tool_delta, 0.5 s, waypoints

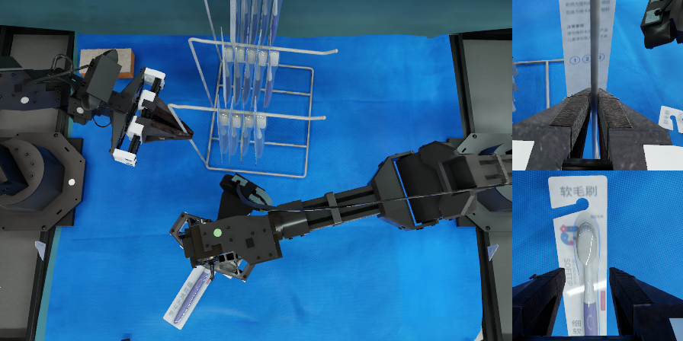R -63 731 26, 1 100 0, 85 -1 -52, 32. L -107 589 206, 93 26 -26, -26 -2 -97, 2. Camera 768, 1 97 24, 100 -1 0

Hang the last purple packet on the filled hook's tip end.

R493500519502499500501 L500500500500500500498
